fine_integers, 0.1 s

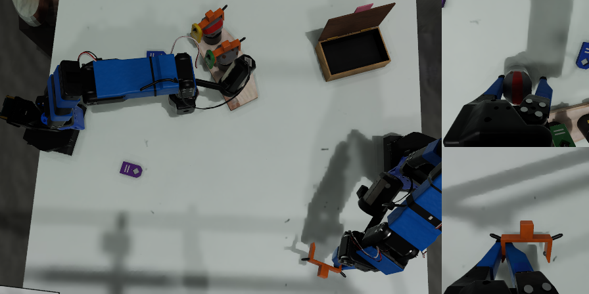R -180 -200 77, -32 19 -93, 25 96 11, 4. L 72 99 48, -4 14 -99, 95 31 0, 46. Camera -118 1 722, 16 2 -99, 12 -99 0
-18035,-19979,7745,-3215,-27626,-2153,437,7231,9926,4788,-17697,-24517,-1319,4622

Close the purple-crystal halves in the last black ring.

-18036,-19979,7745,-3213,-27626,-2152,0,7310,9741,5018,-17732,-24565,-1255,4757
